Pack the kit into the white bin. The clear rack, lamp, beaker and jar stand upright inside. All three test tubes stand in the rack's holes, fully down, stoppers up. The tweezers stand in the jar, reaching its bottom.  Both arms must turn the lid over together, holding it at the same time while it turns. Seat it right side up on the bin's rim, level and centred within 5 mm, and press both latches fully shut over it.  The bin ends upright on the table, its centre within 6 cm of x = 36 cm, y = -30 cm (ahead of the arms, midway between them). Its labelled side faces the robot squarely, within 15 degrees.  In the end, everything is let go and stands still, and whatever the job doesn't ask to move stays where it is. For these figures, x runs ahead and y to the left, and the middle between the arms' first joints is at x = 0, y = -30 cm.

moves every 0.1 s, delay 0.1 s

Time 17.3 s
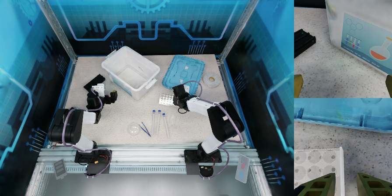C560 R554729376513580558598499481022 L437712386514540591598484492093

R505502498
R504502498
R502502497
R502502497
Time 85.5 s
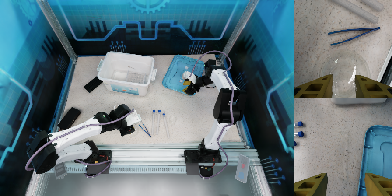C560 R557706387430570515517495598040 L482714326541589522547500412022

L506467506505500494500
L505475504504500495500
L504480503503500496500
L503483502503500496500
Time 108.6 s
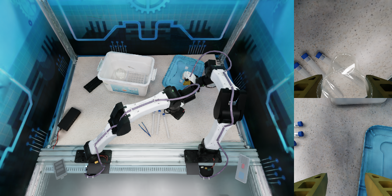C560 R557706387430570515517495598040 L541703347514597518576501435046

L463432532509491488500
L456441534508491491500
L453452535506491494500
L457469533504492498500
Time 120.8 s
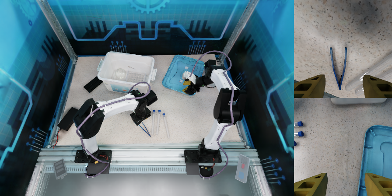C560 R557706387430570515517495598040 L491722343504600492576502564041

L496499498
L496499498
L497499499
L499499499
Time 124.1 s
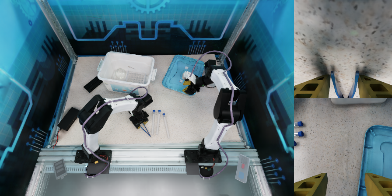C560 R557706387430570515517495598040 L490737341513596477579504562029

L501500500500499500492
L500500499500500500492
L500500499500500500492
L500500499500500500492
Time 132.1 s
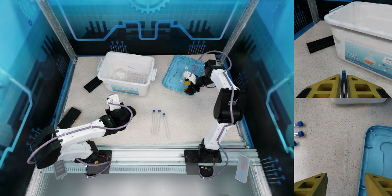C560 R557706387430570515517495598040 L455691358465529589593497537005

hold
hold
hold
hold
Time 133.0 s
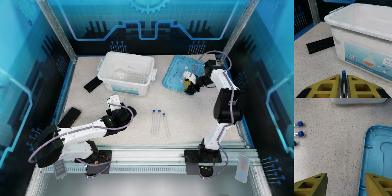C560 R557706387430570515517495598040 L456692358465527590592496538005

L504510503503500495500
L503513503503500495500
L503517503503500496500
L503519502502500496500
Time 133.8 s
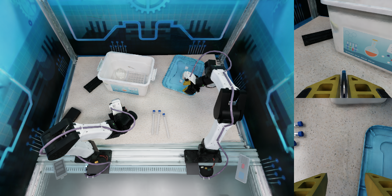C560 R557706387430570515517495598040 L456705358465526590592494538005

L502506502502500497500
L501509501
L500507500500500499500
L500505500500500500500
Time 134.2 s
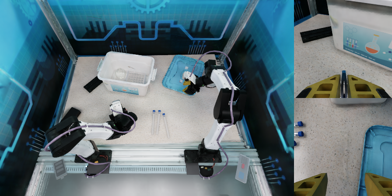C560 R557706387430570515517495598040 L456708358465526590592493538005

L500504500499500501500
L499507499
L498506499498500502500
L498505499
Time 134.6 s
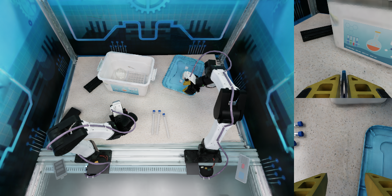C560 R557706387430570515517495598040 L456709358465526590592494538005

L498504499498500502500
L498504499
L498504499
L498504499498500502540
L498504499498500502540
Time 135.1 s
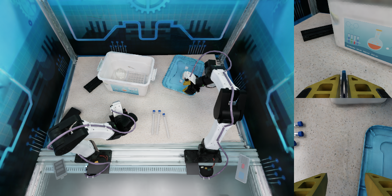C560 R557706387430570515517495598040 L456710358465526590592495538014

L498503499498500502532
L499503499499500501510
L499502499499500501505
hold
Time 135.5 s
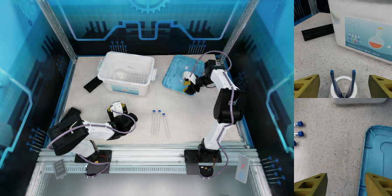C560 R557706387430570515517495598040 L455710358464527590593497538054

hold
hold
hold
hold
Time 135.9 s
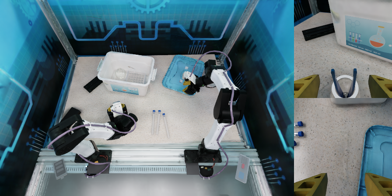C560 R557706387430570515517495598040 L455711358464527589593498538054

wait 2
L492497489501496499500
L483494476501492499500
L488486472499494499500
L497476476499497499500
L506472480494502501500
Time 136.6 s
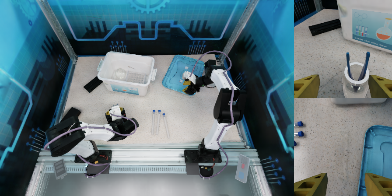C560 R557706387430570515517495598040 L454711352462529588592500540054

L509474480489505505500
L509478483484509504500
L508483487480512503500
L505486491477514500512
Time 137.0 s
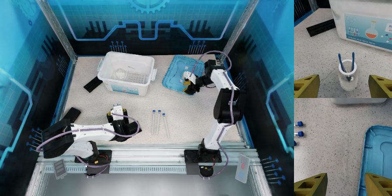C560 R557706387430570515517495598040 L458704347468536587594504533054

L506487495475516499512
L507487496473515498507
L508488494471515498500
L510489492470515497500
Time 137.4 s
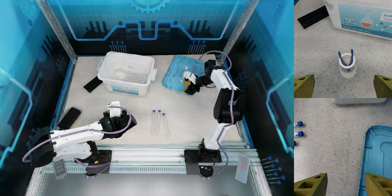C560 R557706387430570515517495598040 L457700347477556580597506523066

L510490490470515496500
L510491491470516495500
L511492492471518494500
L512493495472518493500
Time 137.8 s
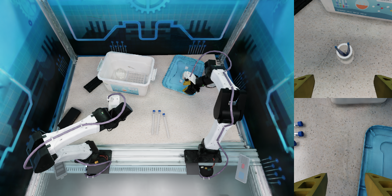C560 R557706387430570515517495598040 L458698347485576563599508513066

L513495496473519493500
L511497498474517493500
L509496501476514492500
L507497505480511493500
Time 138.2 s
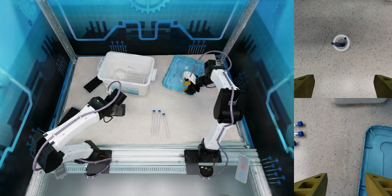C560 R557706387430570515517495598040 L457698350493591542600506503066

L505498509482509493500
L504500513488506494500
L504501516492503495500
L506502516497503495500
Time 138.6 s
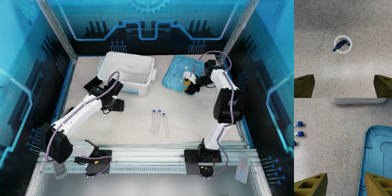C560 R557706387430570515517495598040 L455701354496597526600504501066

L507503517499502495500
L508503517501502495500
L509503517503502494500
L510501516504502494500
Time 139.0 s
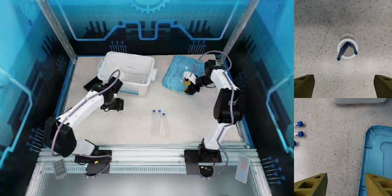C560 R557706387430570515517495598040 L454705357494598520600506501066

L508502512503502495500
L506505507500502496500
L504508503499502497500
L503508501498502497500
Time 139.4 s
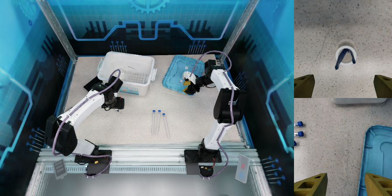C560 R557706387430570515517495598040 L454706359495597522600505502066

L503508500498502497500
L504505502499502497500
L505504503499502496500
L506502504500502496500
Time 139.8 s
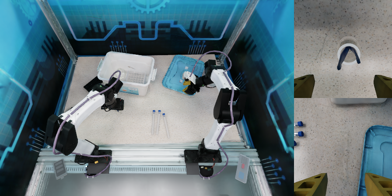C560 R557706387430570515517495598040 L453708358493598520600506502066

L506501504500502496500
L506501504500502496500
L506501504500502496500
L506500504500502496500
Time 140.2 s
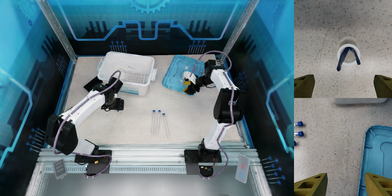C560 R557706387430570515517495598040 L454708358494598519600506502066

L505500503500501497500
L503499502
L502499501
hold
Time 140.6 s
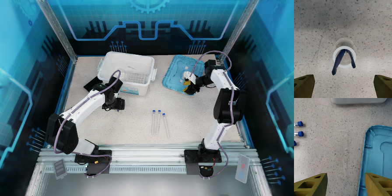C560 R557706387430570515517495598040 L455709359497598519600503501066

hold
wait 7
L505504513506501498500
L510510526510501496500
L509521526509501496500
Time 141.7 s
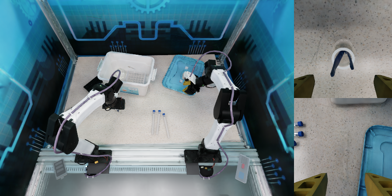C560 R557706387430570515517495598040 L456708360499598522600501501066

L505533519505501498500
L499535509501500500500
L498533503499500501500
L496525499498500501500
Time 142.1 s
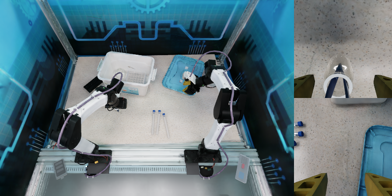C560 R557706387430570515517495598040 L457717365500597525600500501066

L495521495496501502500
L495515493496501502500
L495513492496501502500
L496510492497501502500
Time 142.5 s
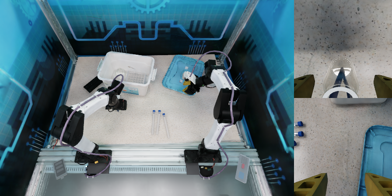C560 R557706387430570515517495598040 L456722365499597522600501501066

L496509492497501502500
L497508493497500501495
L497508493497500501495
L497508493497500501494
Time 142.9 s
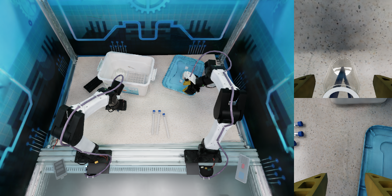C560 R557706387430570515517495598040 L456722364498598522600501501063

L497508493498500501494
L497507494498500501494
L498504497499500501494
L500500500500500500494
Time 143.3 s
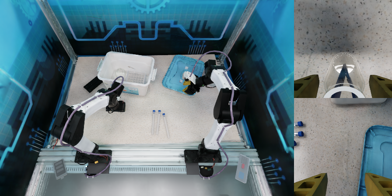C560 R557706387430570515517495598040 L455724363497598520600503501054

L500499501500500500494
L500499501500500500494
L500499501500500500494
L500499501500500500494
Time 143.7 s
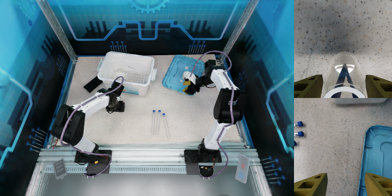C560 R557706387430570515517495598040 L455724363497598519600503501045

L500499501501500500494
L500499501500501500494
L500499501500500500495
L500499501500500500507
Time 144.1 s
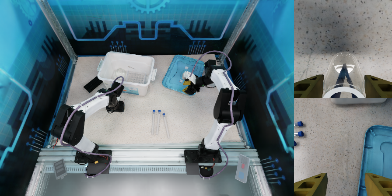C560 R557706387430570515517495598040 L455724363497598519600503501043

L498496497499500501500
L497493493497500502500
L496485492497500502500
L497476492497500502500
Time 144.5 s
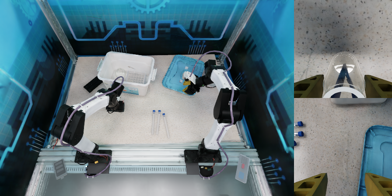C560 R557706387430570515517495598040 L455724362497598519600503501043

L499470496499500500500
L501465501
L502467503503500498500
L503469505505500498500
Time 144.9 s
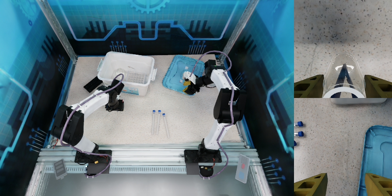C560 R557706387430570515517495598040 L455720362496599516600504501043

L502476503505501498500
L501480501504501498500
L501483500503501499500
L501484500503500499500
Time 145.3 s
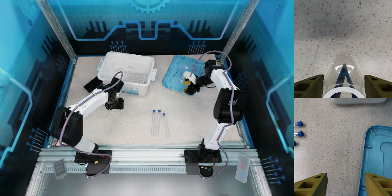C560 R557706387430570515517495598040 L455717363496598517600504501043

L501484501503500499500
L501483501503500498500
L502485501503500498500
L501490500
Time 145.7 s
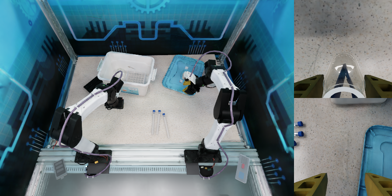C560 R557706387430570515517495598040 L455714363497598519600503501043

L500497499
hold
hold
hold
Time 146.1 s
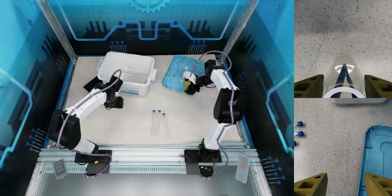C560 R557706387430570515517495598040 L455712363497598520600503501043

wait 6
L495480492496501503500
L490460484492503505500
L492440495497504503500
L493434506501505501500
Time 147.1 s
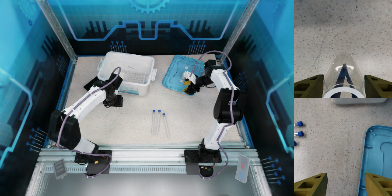C560 R557706387430570515517495598040 L455705363497598519600503499043

L494436515505505499500
L496440521506505499500
L497451532505505499500
L498460543505505500500
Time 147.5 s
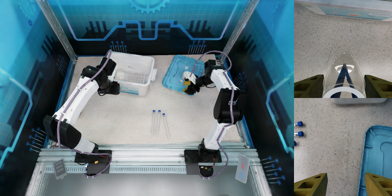C560 R557706387430570515517495598040 L454679370501595531600500497043

L498479545502505501500
L498491543501504501500
L499499540499504501500
L500502532499503501500
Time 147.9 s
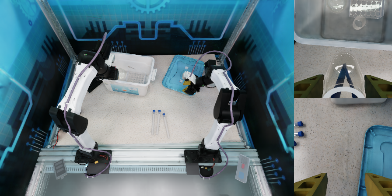C560 R557706387430570515517495598040 L453668385503593537600499495043

L500507534500503501500
L500514536501502501500
L499518544501502500500
L500517539
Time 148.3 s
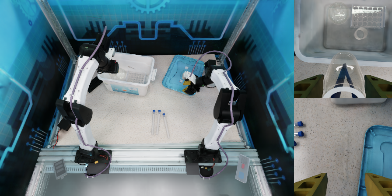C560 R557706387430570515517495598040 L452669395503592538600500493043

L501522538
L503528536502501500500
L503533540
L504531537
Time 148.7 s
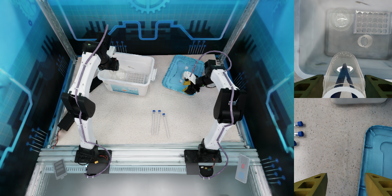C560 R557706387430570515517495598040 L451674403503593537600500493043

L502538532499500500500
L502542528497500501500
L502549526495500501500
L502542522496501501500
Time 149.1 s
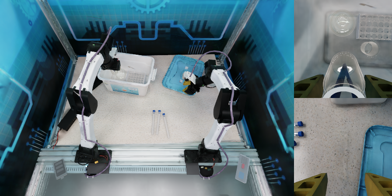C560 R557706387430570515517495598040 L451684410502594534600501494043

L501543521497501501500
L501544520497500501500
L501548519497500501500
L501554513495500501500
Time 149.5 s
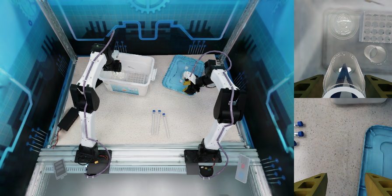C560 R557706387430570515517495598040 L451693414501595531600501494043

L500553508494500501500
L500545507495500501500
L500538508497500501500
L500537508
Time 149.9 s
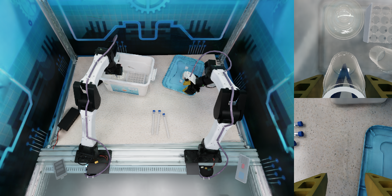C560 R557706387430570515517495598040 L451703415500597526600502494043

L500537507
L500538507
L500539507
L500539504
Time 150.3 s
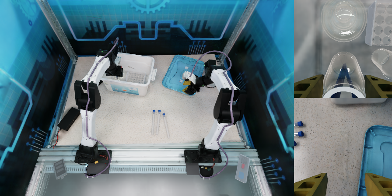C560 R557706387430570515517495598040 L451708416500597525600502494043

L499538503497500501500
L499533502
L499528501
L499527498497500501500
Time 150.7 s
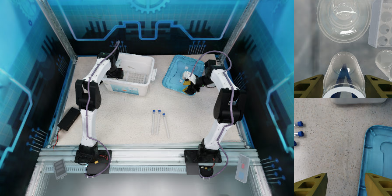C560 R557706387430570515517495598040 L451714416499597524600502494043

L498525498496500501500
L499521500
L499521500
L499522500
L499523500
L499524499497500501500
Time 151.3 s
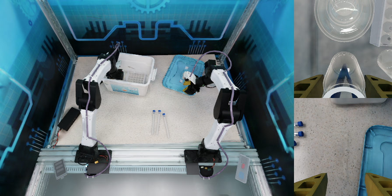C560 R557706387430570515517495598040 L451716416499597523600502494043

L499525499497500501500
L499525499497500501500
L499525499497500501500
L499525498496500501500
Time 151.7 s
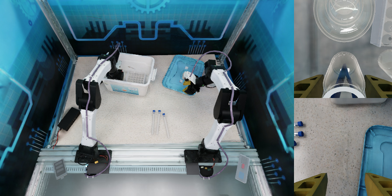C560 R557706387430570515517495598040 L451717415499597523600502494043

L499524498496500501500
L499524498496500501515
L499523498496500501515
L499523498496500501510
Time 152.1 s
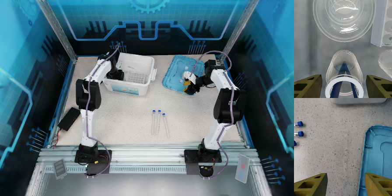C560 R557706387430570515517495598041 L451717415499597523600502494053

L499523498496500501500
L499521498497500501500
L498515498
L499506499
